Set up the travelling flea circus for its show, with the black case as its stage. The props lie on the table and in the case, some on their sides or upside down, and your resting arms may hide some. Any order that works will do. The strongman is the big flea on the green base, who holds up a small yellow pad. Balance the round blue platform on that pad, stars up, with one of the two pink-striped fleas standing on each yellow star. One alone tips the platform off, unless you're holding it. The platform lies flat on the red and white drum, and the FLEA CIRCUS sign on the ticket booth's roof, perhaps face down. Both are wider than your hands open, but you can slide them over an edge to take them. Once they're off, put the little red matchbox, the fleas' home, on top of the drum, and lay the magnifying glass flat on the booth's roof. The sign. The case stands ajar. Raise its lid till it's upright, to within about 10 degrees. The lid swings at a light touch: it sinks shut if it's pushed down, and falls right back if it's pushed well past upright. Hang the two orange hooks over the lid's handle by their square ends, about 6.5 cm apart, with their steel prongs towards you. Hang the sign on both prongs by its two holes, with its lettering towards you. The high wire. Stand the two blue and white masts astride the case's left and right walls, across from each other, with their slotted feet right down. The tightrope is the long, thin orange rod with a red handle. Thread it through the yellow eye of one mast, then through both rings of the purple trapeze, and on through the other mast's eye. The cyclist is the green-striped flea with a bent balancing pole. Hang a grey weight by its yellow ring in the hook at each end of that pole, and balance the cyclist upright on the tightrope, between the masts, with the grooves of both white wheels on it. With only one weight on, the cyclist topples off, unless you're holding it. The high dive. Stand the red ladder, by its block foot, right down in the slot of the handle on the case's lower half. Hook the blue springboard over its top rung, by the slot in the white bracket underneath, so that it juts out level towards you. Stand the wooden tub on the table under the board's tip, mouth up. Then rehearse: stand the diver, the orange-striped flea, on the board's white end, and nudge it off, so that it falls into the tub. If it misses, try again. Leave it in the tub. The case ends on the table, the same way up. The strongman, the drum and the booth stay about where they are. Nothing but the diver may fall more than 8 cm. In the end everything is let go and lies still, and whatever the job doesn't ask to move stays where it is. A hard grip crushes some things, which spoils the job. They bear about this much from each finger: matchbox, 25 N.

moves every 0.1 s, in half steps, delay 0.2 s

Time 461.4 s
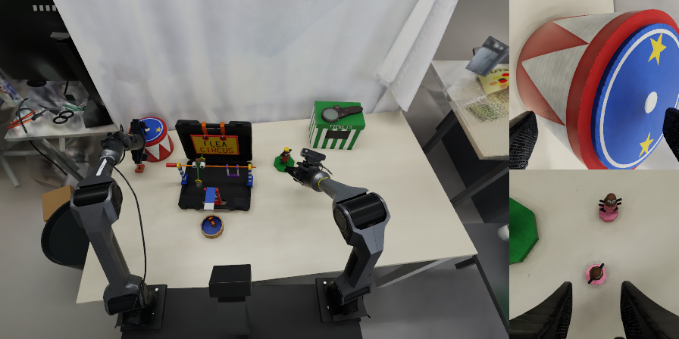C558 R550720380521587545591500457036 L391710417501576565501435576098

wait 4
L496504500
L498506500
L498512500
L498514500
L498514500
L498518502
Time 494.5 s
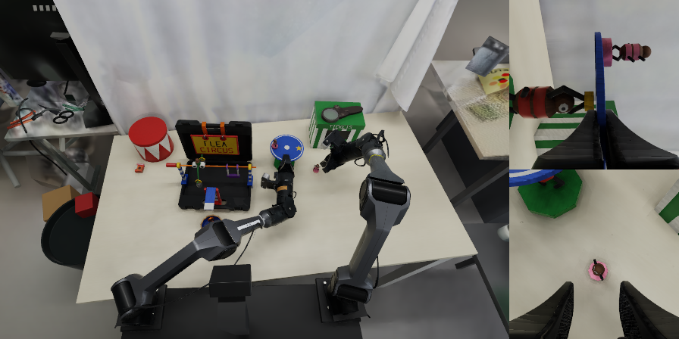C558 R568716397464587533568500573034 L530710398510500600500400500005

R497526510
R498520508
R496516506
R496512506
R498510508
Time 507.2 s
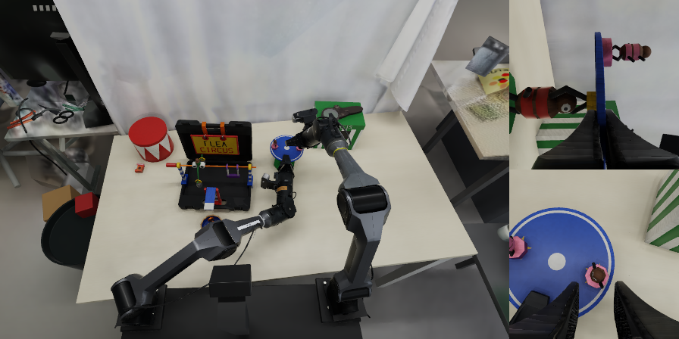C558 R544696404490587548597497526026 L530711398510500600501400500005

L500500502
hold
L500506500500500502493
L500506500
L500506500500500502504
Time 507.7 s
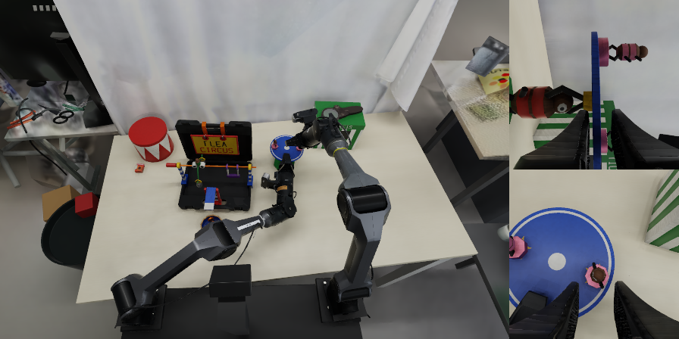C558 R544696404490587548597497526026 L530710399509499600500400499017

L500504500500500500505
hold
hold
hold
hold
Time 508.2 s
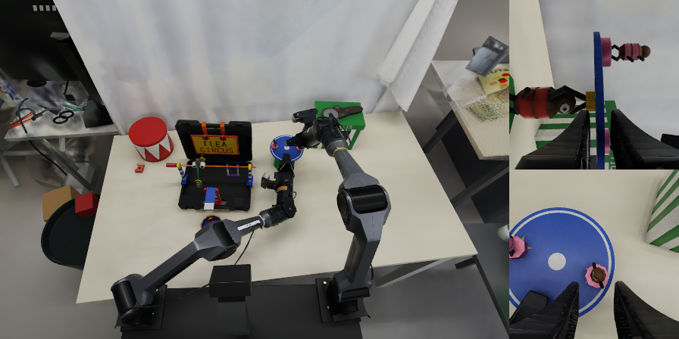C558 R544696404490587548597497526026 L530711399510499600501400499017

L500500500500500500508
L500500500500500500508
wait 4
L500500498
hold
L501500490
L501502482
L501500472
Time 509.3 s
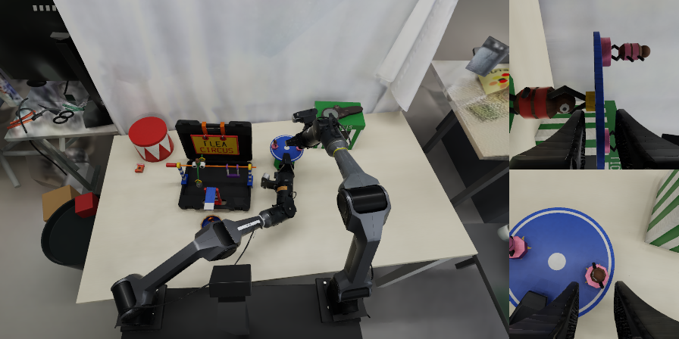C558 R544696404490587548597497526026 L530711399510499600501400499024

L500494466
L504488458
L506486456
L504488462
L504488468
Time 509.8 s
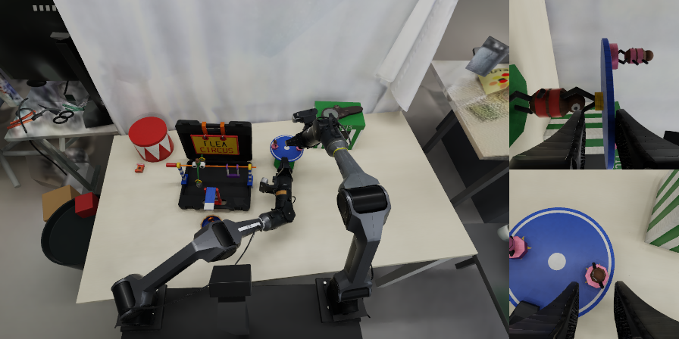C558 R544696404490587548597497526026 L528713395508500600502400500024

L503488472
L503488472
L503488472
L503490474
L503490478
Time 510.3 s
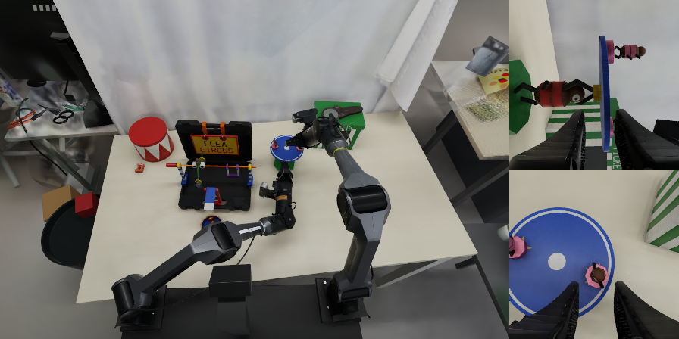C558 R544696404490587548597497526026 L528712390508500600502400500024

L503490482
L503490486
L505488488
L505488490
L505488490
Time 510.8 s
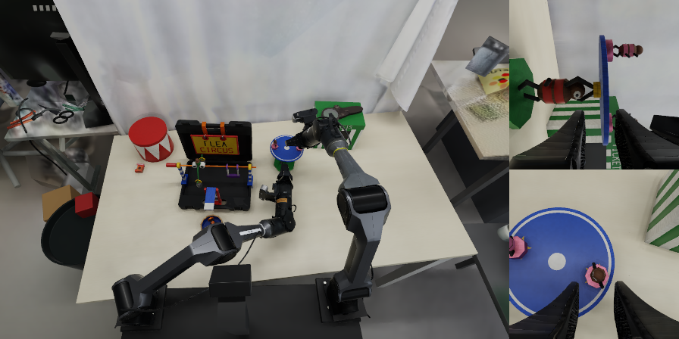C558 R544696404490587548597497526026 L528712388508500600501400500024

L505490490
L504492492
L502496496
hold
hold
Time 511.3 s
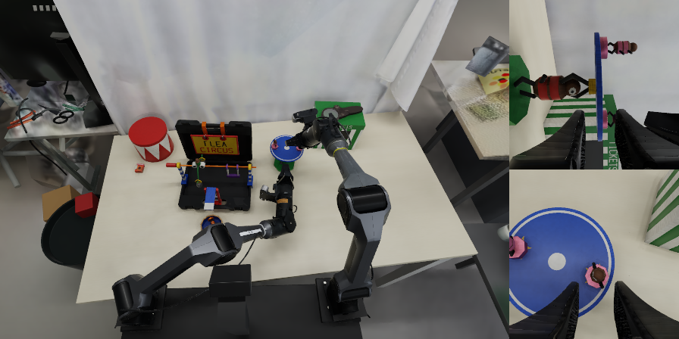C558 R544696404490587548597497526026 L528711387509499600501400499024

hold
R504492494 L495486490498504500507
R509484486 L491472479496506500507
R515474477 L486452467496510500510
R518468469 L484440457496514502507
R520466465 L482436453494518502500
R522470461500500500500 L478438455494518506508
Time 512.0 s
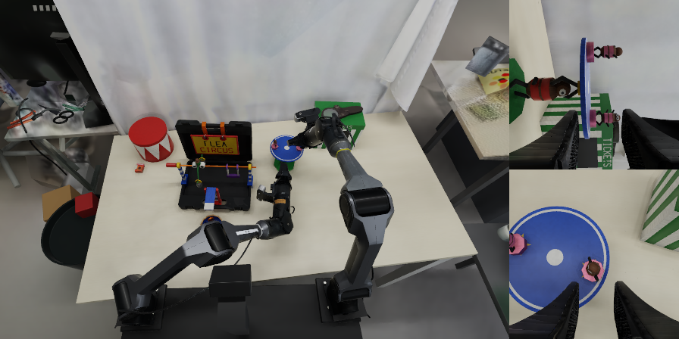C558 R546693402490587548597497525026 L526705383511501599502400501035

R524474459500502500500 L472442456494516508508
R524478457502504502500 L468444456495516510500
R516486471 L478464469496512508500
R518490471504504502500 L471468474497510512506
R522490469506506502500 L459466474497508516506
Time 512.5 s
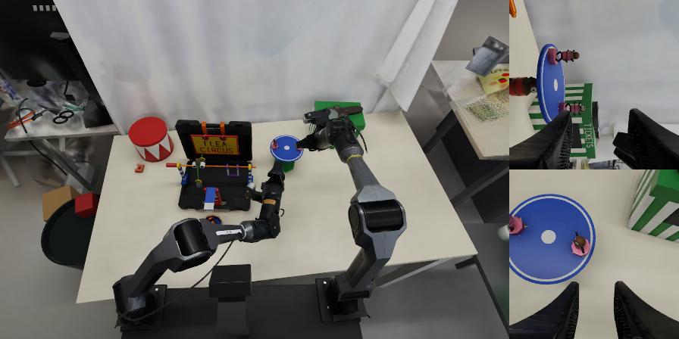C558 R551686394492586550597496523026 L519691374521504598506400503044

R528488465508508502500 L447460473497508522500
R521486479510508503500 L461468482499506516500
R523490479510508505500 L457472486499506518500
R527492475512510505500 L445476485499506524500
R532494470512512505500 L431472484499504528500
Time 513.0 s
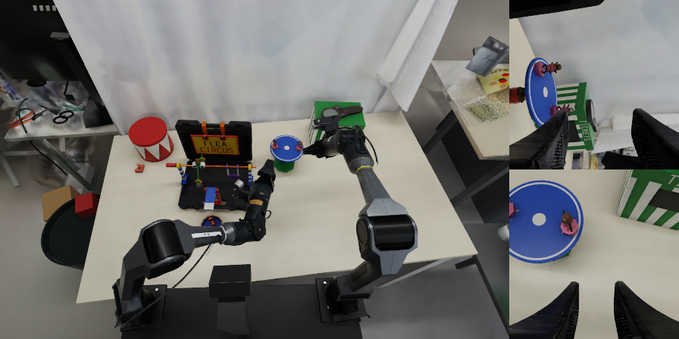C558 R557684387494585552598496519026 L511681368526506596514401502049

R523492479512510505500 L446478491499502522500
R523494481512510505500 L444484495501502522500
R525496477512512505500 L436488495499502524500
R532496472514514505500 L422486492499502528500
R523496481512510505500 L442488495499502522500
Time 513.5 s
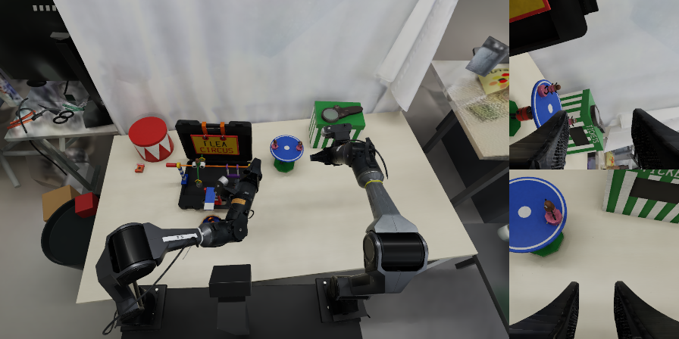C558 R563684380496582557599497512026 L499675364527509596528404501049

R519494487510508505500 L440492497501500522500
R515494491510508505500 L434496498499500526500
R515496489510508505500 L420498498499500528500
R510496495508506502500 L440500501499500522500
R504496500506504502500 L438504501499500522500
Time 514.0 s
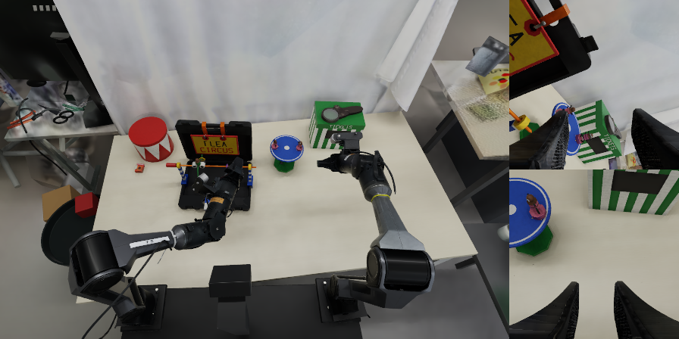C558 R568684374499579561600498504026 L484670363526512596542409500049

R502496504 L432506502499500524500
R502496504 L418506502499498528500
R500496506 L440506503499500522500
R498496506 L440510503497500522500
R498496506 L432512504497500524500
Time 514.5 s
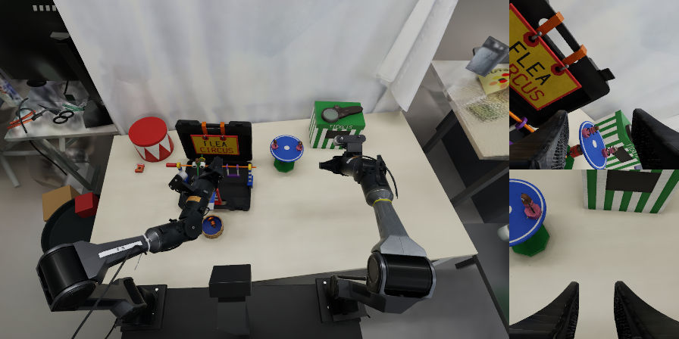C558 R569684373500578563600499502026 L468669362522515596555416500049

R498496506 L420514506497498528500
R498498506 L440512505497498522500
R498498504 L440514507495500522500
L431516510495500524500
L419518512495500528500
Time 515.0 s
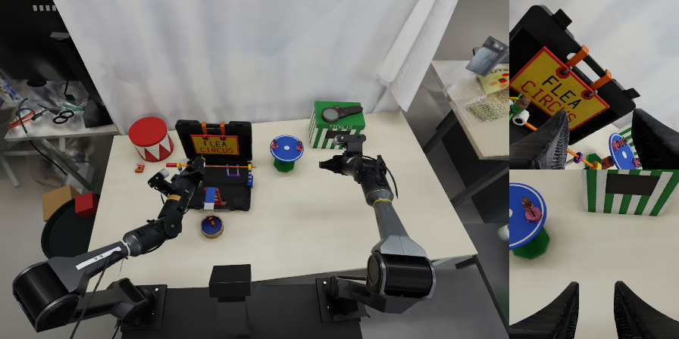C558 R569683374500577564600499502026 L454670363519518597566425501049

L442516507495500522500
L441520509493500520500
L431522512493500520500
L417524516491500524500
L441520511493500518500
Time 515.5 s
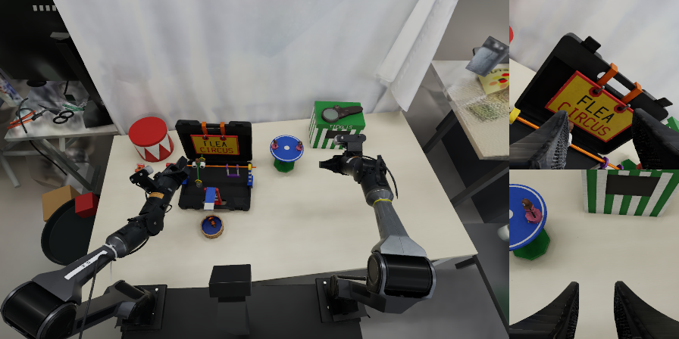C558 R569683374500577564600499502026 L440672365515522596577437503049

L443524511491500520500
L433528514491500522500
L419534520489500523500
L441530517489500515500
L441534519489500515500
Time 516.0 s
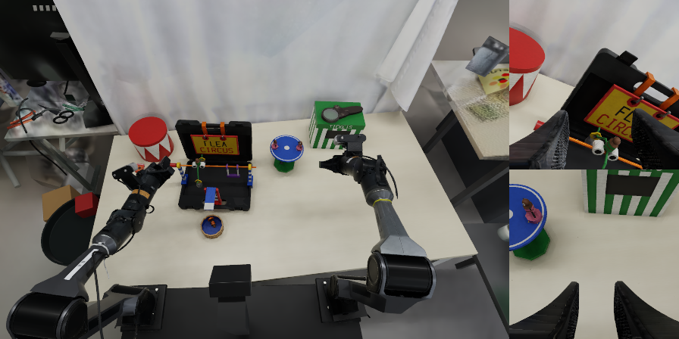C558 R569683374500577564600499502026 L425675367511527596586449504049

L432532526489500517500
L420534532489500521500
L440526527491502516500
L442530527491502516500
L438536531491502518500
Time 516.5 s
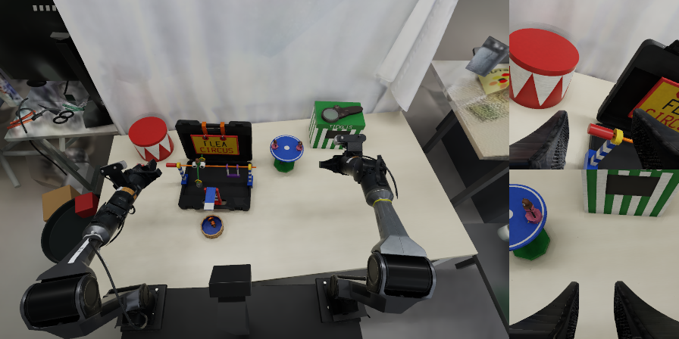C558 R569683374500577564600499502026 L412682370508536593593463507049

L428544536489502519500
L442534529491500516500
L444538529491502516500
L440546533491502518500
L432554538489504519500
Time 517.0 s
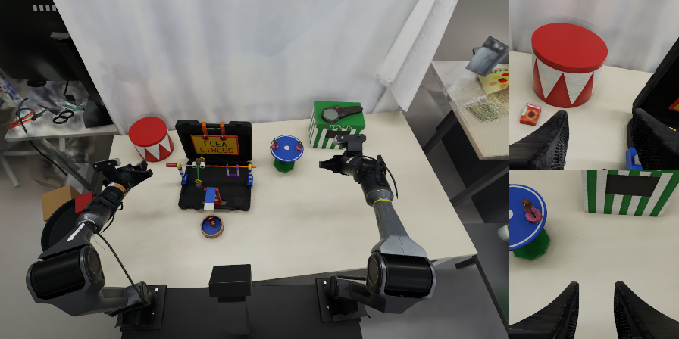C558 R569683374500577564600499502026 L401689374505543590597475506049

L446542531491502514500
L450546531491502514500
L452554537489502513500
L446564541487504515500
L454550532489502511500
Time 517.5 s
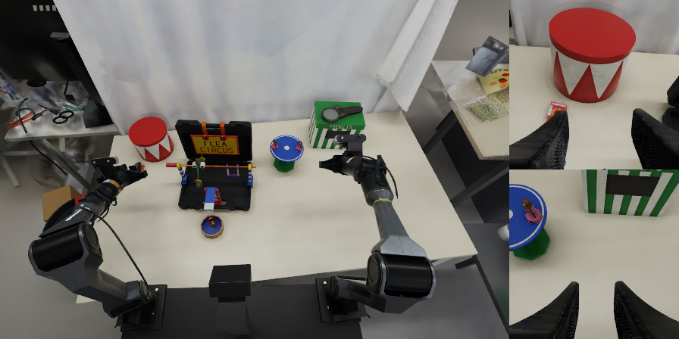C558 R569683374500577564600499502026 L391699380504550587599486504049

L458554532489502511500
L458564536489500511500
L456570538487500511500
L460560530488498507500
L464552528490498505500
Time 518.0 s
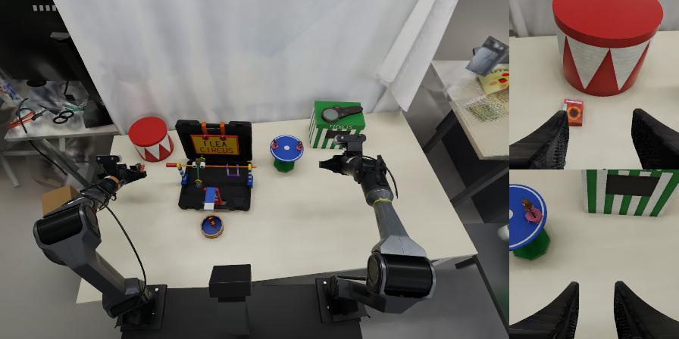C558 R569683374500577564600499502026 L386711387504556583600494499049

L471546524492498506500
L473542521494498504500
L475538517494498504500
L477532517494496504500
L479526515496496504500
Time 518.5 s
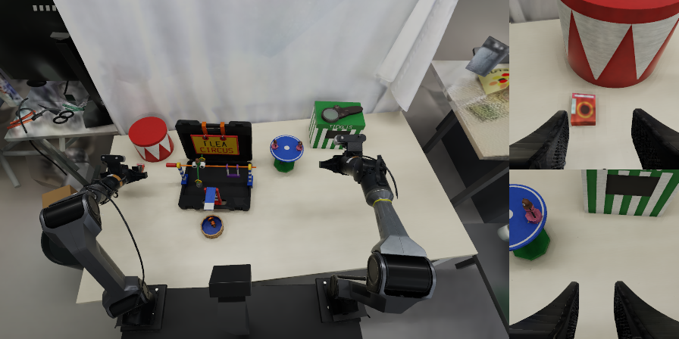C558 R569683374500577564600499502026 L382720391504561579600498497049

L481526513496496504500
L483522509
L481522511496496502500
L481522511496496500500
L483518509
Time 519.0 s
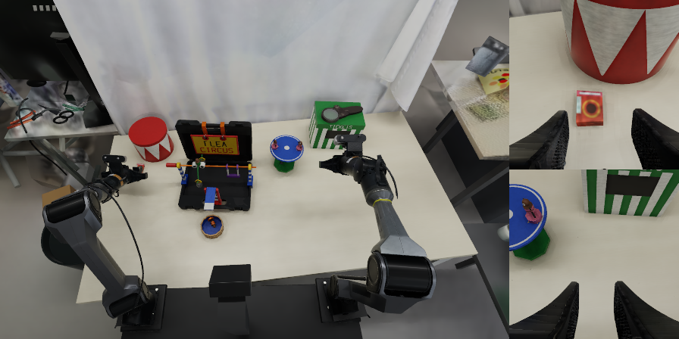C558 R569683374500577564600499502026 L381724393503562578600500496049

L486516505
L488512505
L488510505
L488510503
L486510503
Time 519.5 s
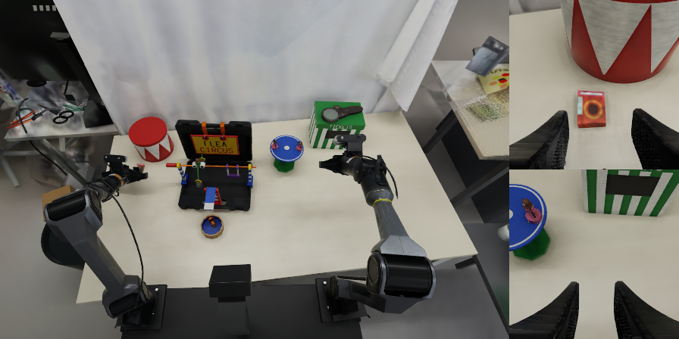C558 R569683374500577564600499502026 L380725394503563578600500496049

L490508501
L494504502
L496502502
hold
hold
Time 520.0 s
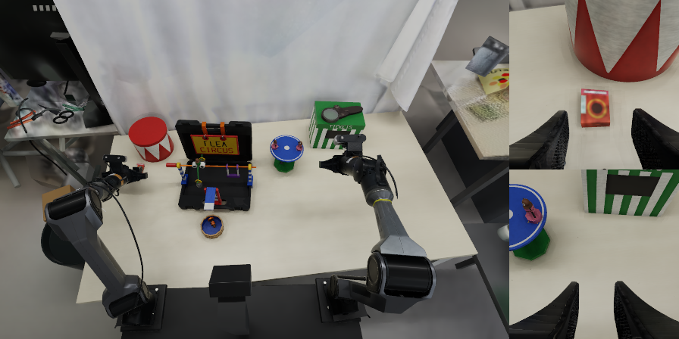C558 R569683374500577564600499502026 L379726395502564577600500497049

hold
hold
L498506506
L497512510
L497524522
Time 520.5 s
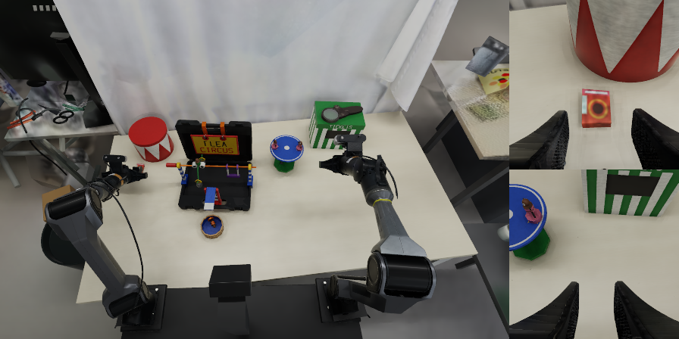C558 R569683374500577564600499502026 L379726395502564577600500497049

L499532528
L499526524
L503522522500500502500
L505518520
L505516520
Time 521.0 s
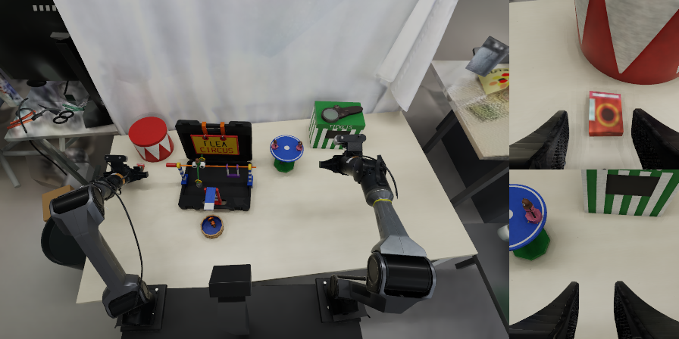C558 R569683374500577564600499502026 L377732399501564577600499499049

L505510514
L505508512500502502495
L505506512500504502495
L505508514500504502495
L507508512
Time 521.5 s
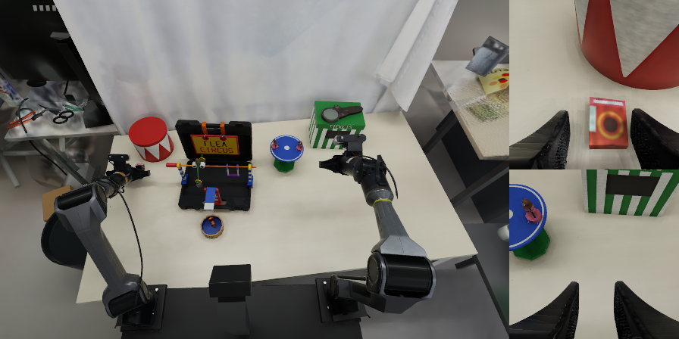C558 R569683374500577564600499502026 L377735402500564577600499500047

L507508510
L508508508
L508506506500502502495
L508504504500502502495
L506500502
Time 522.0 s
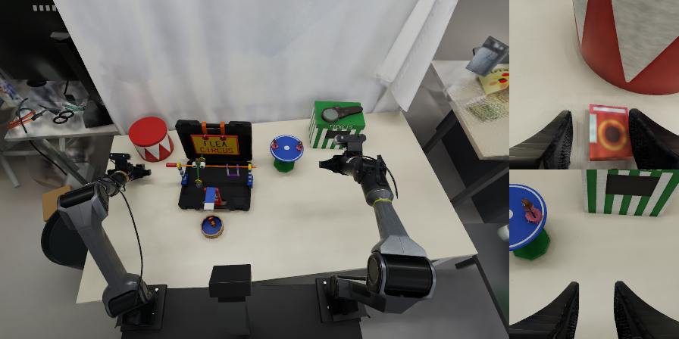C558 R569683374500577564600499502026 L377736404501564577600500500042

L506500502
L504498502
L506498502
L504498500500502502495
L504500500500502502495
L502500500500502500495
hold
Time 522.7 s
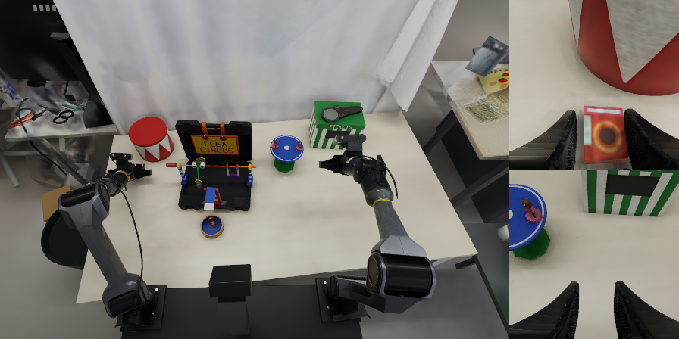C558 R569683374500577564600499502026 L378736404501564577600500499036

hold
hold
hold
hold
L500498500500500500495
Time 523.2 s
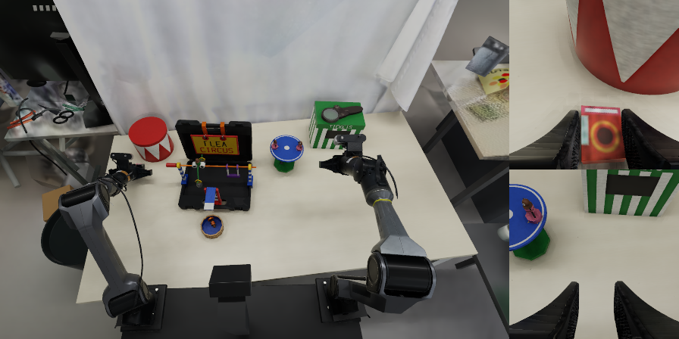C558 R569683374500577564600499502026 L378737404501564577600501498032

L500498500500500500495
hold
hold
hold
hold
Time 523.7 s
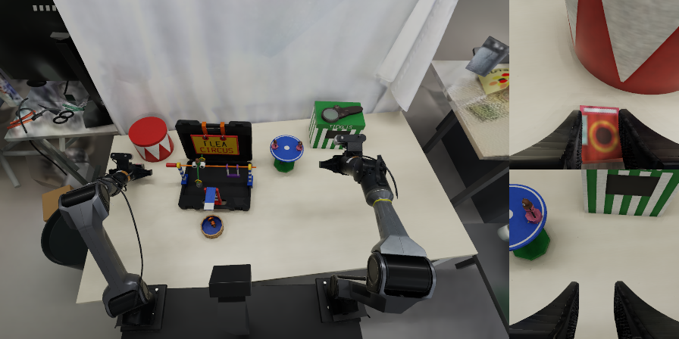C558 R569683374500577564600499502026 L378737404501564577600500498028

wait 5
L500500500500500500495
L500500500500500500495
L500500500500500500495
L500500500500500500495
L500500500500500500495
L500500500500500500495
L500500500500500500508
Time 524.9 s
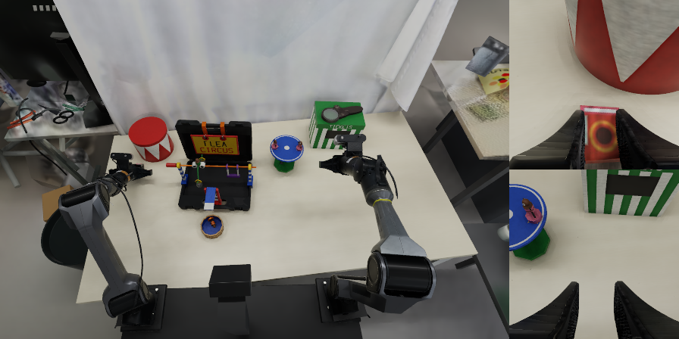C558 R569683374500577564600499502026 L378737404501564577600500498024

hold
hold
hold
L498494498
L496488496
L499468490500496500500
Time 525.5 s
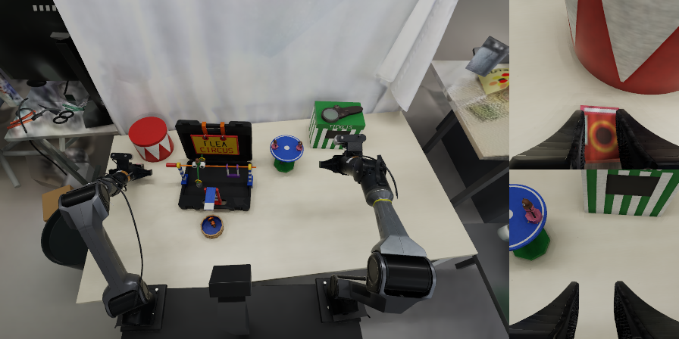C558 R569683374500577564600499502026 L378737404501564577600500498024

L503452486500494500500
L503430474500482500500
L502420466498472498500
L504408466498464498500
L503402472498458496500
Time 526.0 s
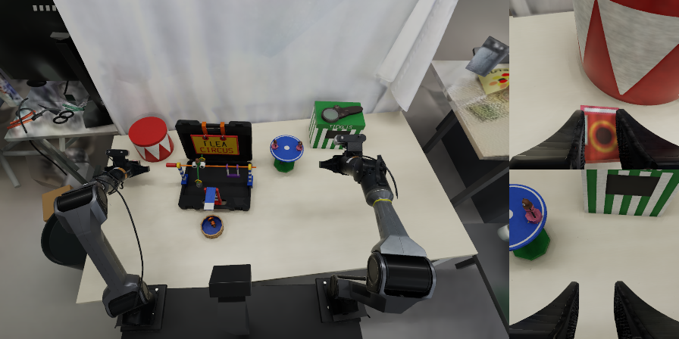C558 R569683374500577564600499502026 L378727402496563577600501504024

L507402482498454496500
L508406492496452496500
L513414517498454496500
L514416537500456496500
L517436555500466496500
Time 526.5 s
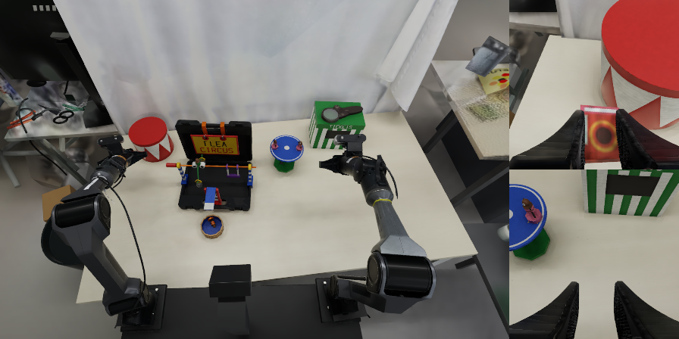C558 R569683374500577564600499502026 L379706400474564573595502532024

L521460563498476496500
L519490553494486498500
L521512557492492498500
L523520563494496500500
L521520559
